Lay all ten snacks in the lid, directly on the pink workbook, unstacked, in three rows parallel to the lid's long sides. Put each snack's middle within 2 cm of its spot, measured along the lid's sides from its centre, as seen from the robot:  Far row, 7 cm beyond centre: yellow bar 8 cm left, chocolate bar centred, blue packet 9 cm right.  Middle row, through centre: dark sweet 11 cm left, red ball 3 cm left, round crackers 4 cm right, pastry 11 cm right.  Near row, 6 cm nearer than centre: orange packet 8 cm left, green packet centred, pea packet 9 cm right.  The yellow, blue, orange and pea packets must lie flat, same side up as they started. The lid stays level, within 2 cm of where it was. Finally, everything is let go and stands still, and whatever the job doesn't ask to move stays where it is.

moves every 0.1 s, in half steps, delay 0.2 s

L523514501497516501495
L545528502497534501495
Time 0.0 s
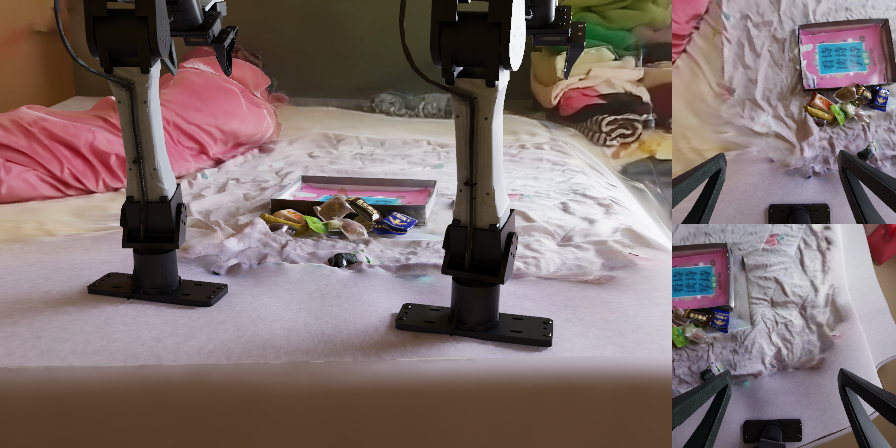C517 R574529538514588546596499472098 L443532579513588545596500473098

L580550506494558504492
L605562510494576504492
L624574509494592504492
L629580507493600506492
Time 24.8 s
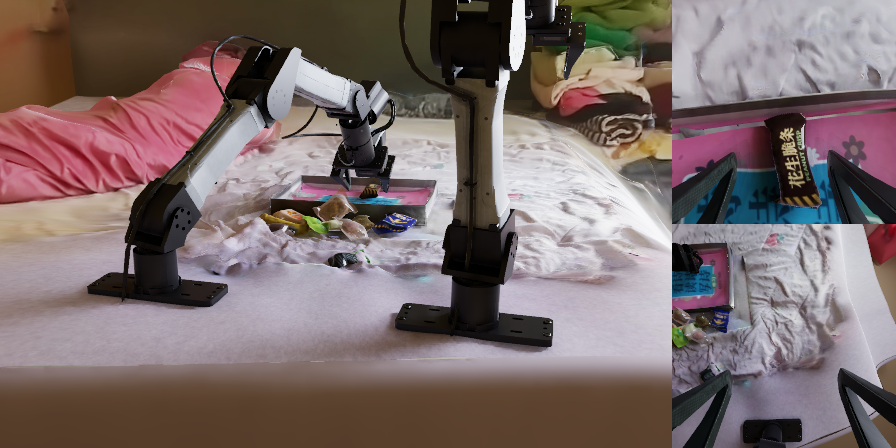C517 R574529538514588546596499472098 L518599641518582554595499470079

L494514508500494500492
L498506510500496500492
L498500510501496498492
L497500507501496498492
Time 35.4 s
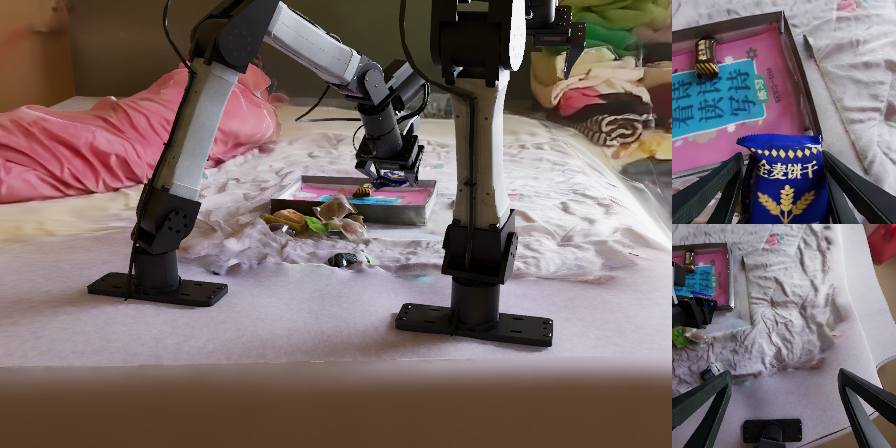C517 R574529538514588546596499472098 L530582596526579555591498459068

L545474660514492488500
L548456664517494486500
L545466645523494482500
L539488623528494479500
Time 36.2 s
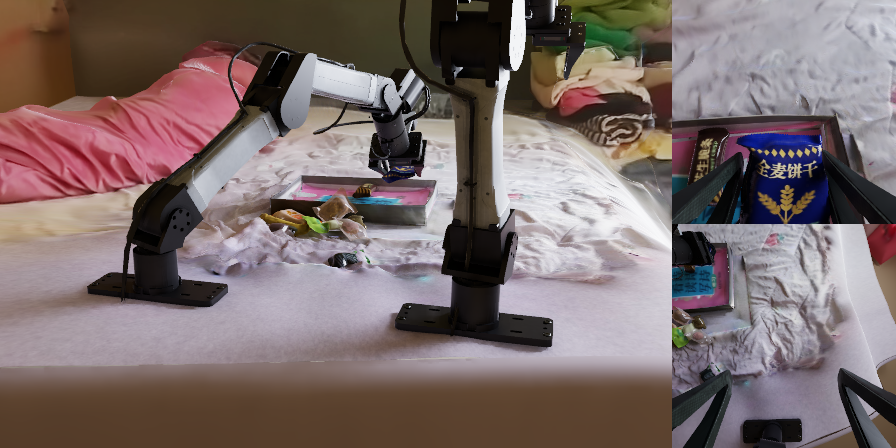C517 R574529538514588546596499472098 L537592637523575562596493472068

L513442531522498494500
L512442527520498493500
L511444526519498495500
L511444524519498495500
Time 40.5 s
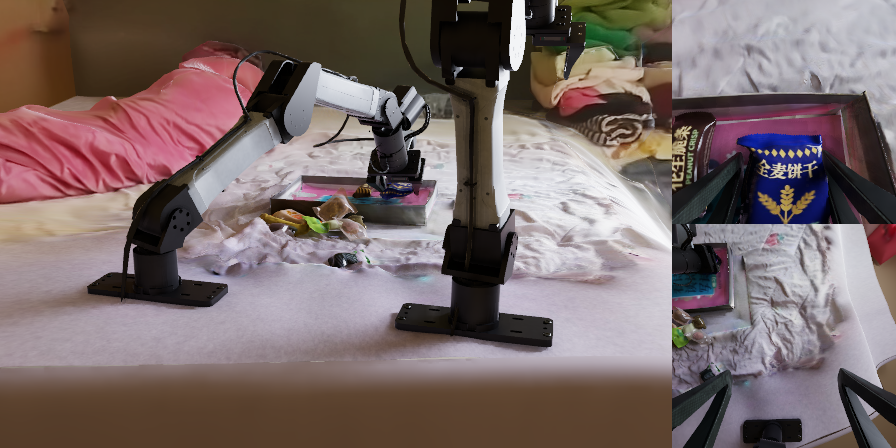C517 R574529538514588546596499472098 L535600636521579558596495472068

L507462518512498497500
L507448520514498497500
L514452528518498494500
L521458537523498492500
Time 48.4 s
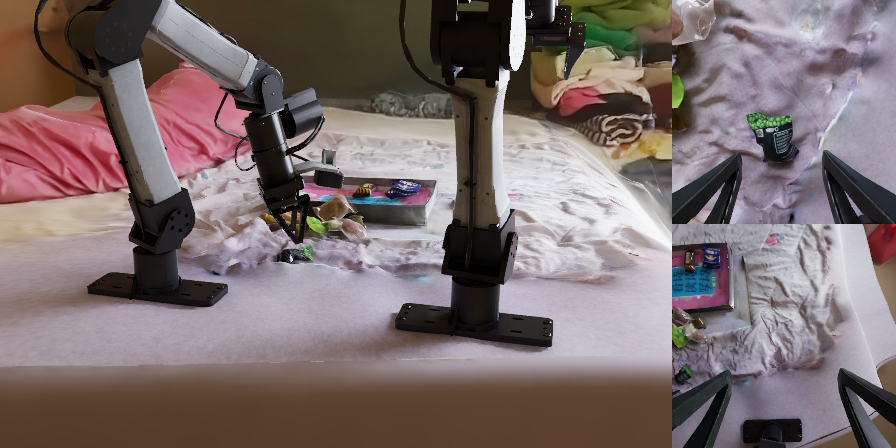C517 R574529538514588546596499472098 L484594542525597502521497402071

L504496510508506497500
L506494511508504497500
L506494511508504497500
L506494511508504497500
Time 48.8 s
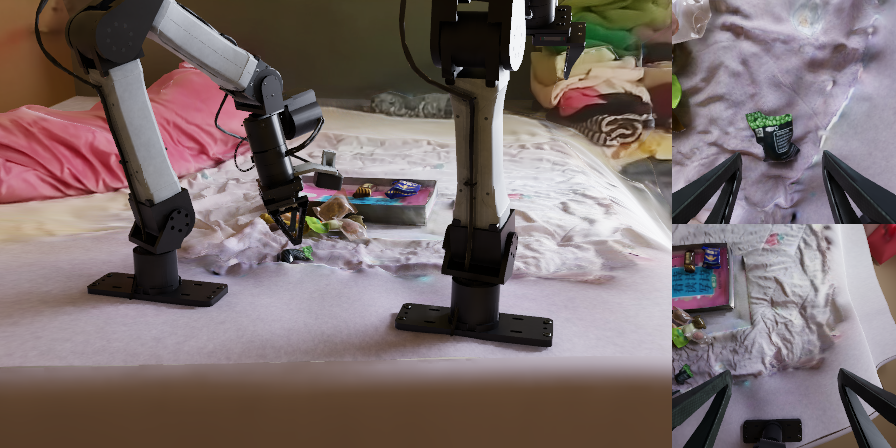C517 R574529538514588546596499472098 L483594542524597502519497402071

L506494511508504497500
L506494511508504497500
L506494511508504497500
L506494511508504497500
L507494509508504497500
L506494507506502496500
L505494504
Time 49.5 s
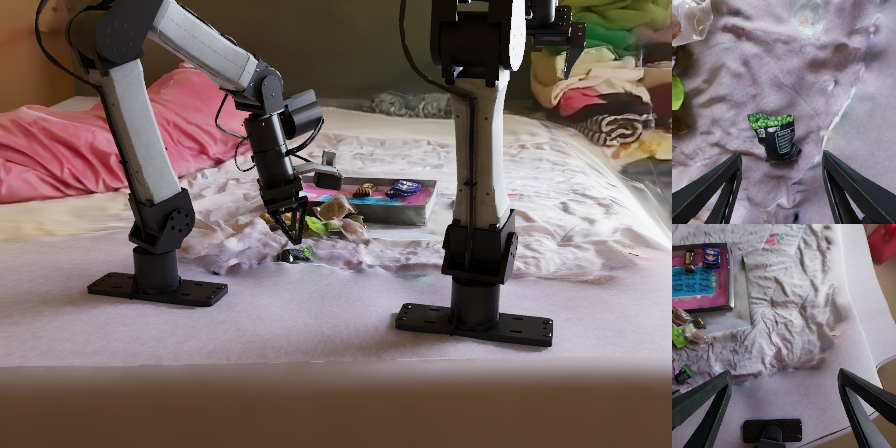C517 R574529538514588546596499472098 L483594543524597503518499402071

L504494502
L504496502
L504496502
L504496502
L502496501
L502496501
L502496501
L502494501
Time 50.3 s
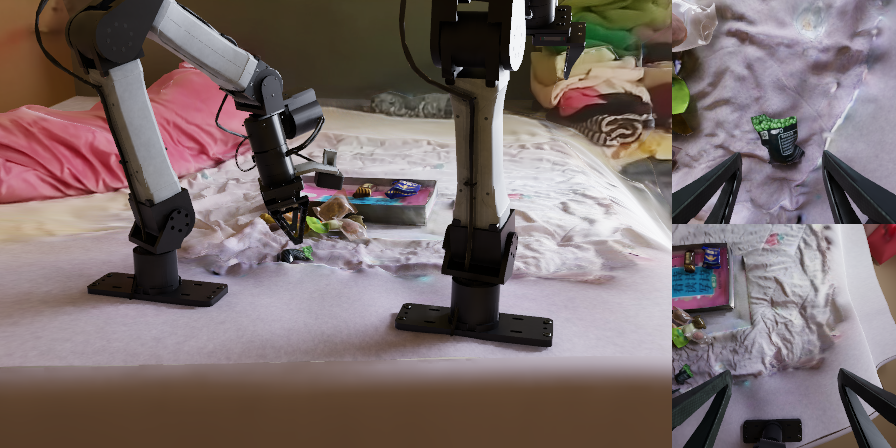C517 R574529538514588546596499472098 L484594543525597504517500402071

L502494501
L502498501499478491500
L501502503497456486500
L498522499494460489500
L496542498493470497500
L494550498493484501500
L493550495492490503500
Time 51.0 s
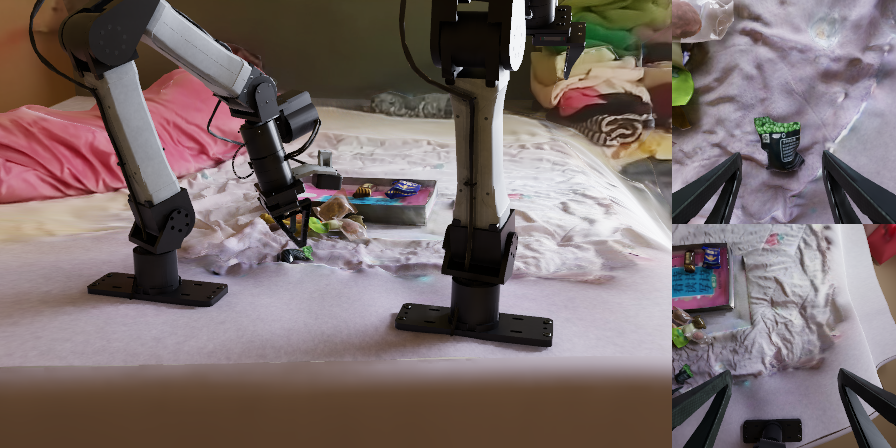C517 R574529538514588546596499472098 L484597544529595508530499405071

L493538495495492502500
L494528498497494501500
L496510498497494501500
L492502492494496504500
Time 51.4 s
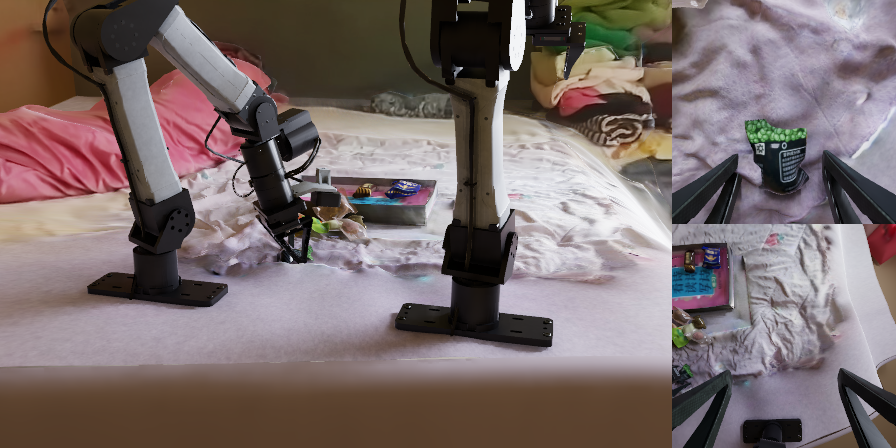C517 R574529538514588546596499472098 L484603544529595508533498406071

L492502492494496504495
L493502495495496502495
L496502494495496502492
L496502494495496502492
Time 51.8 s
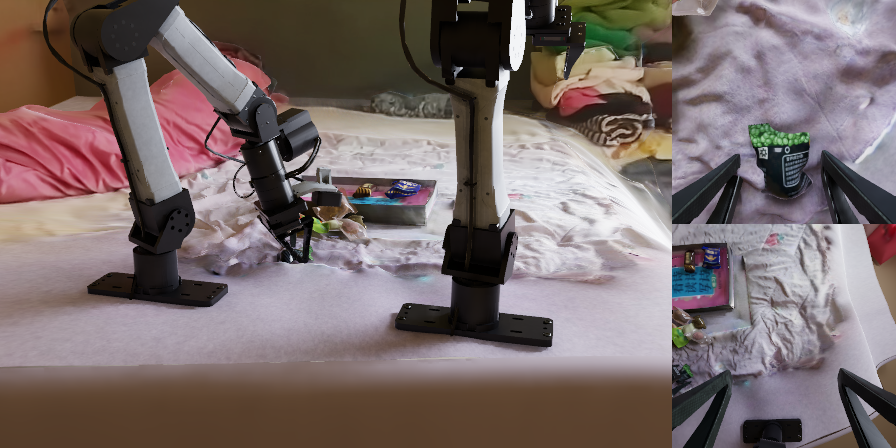C517 R574529538514588546596499472098 L484603545529595509534499406067

L497502492495496502492
L497502492496496500492
L499502493494496499492
L498502490493496501492
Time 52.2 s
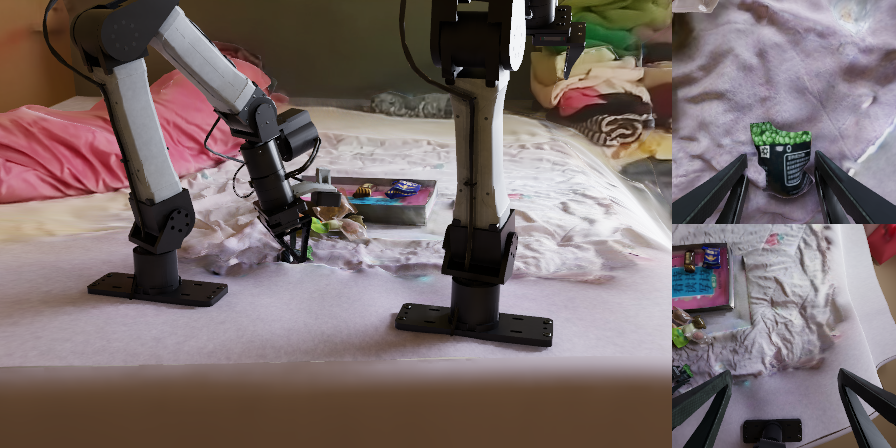C517 R574529538514588546596499472098 L484603545529595509534499406056

L498502490493496501492
L498502490494496499492
L499502491494498499492
L498502490493498501495
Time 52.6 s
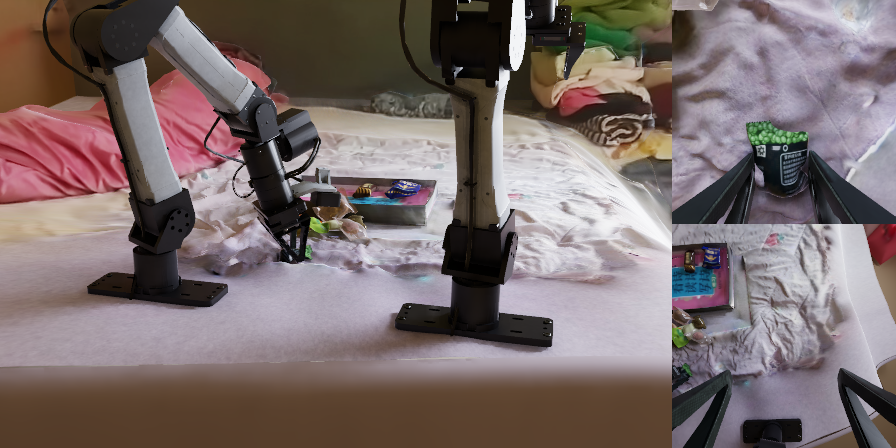C517 R574529538514588546596499472098 L484603545528595510534499406047

L498502490493498501495
L498478490494498499506
L499456491494498499500
L505420498497500497500
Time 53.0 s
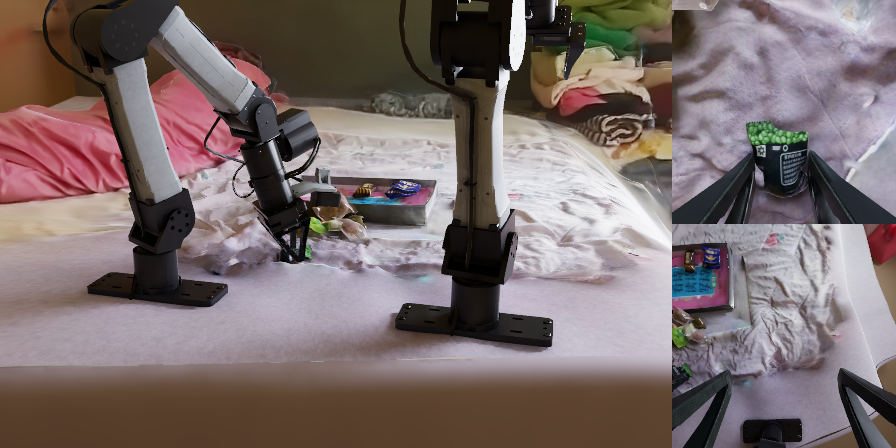C517 R574529538514588546596499472098 L483603544528596509534499406046

L521390511504502491500
L539370532508510486500
L547366542510518487500
L568402570509524489500
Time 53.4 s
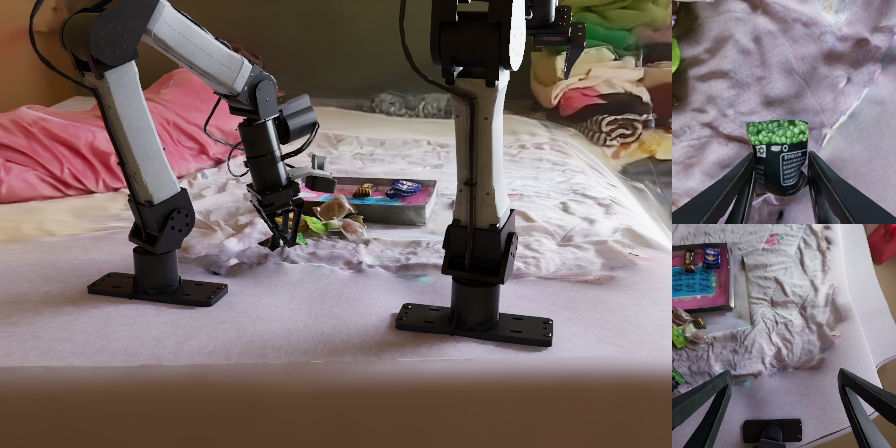C517 R574529538514588546596499472098 L481594542523597504534496406046

L585442591506526492500
L589478598503528497500
L590488599503530497500
L591484602504530495500
